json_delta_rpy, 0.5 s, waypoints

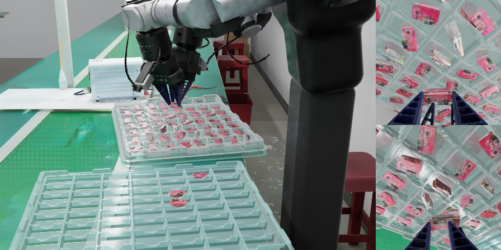R 331 -132 98, 15 21 -97, -80 60 0, 22. L 340 -111 94, -22 -16 -96, 78 -62 -7, 35. Camera 283 1198 464, 1 -95 -32, -100 -1 0

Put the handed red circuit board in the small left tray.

{"right": {"position": {"x": -9.5, "y": -12.9, "z": 7.5}, "rotation": {"roll": 0.0, "pitch": 0.0, "yaw": -0.1}, "grip": 0.56}, "left": {"position": {"x": -1.4, "y": -1.1, "z": -0.1}, "rotation": {"roll": -0.1, "pitch": 0.2, "yaw": -0.1}, "grip": 0.27}}
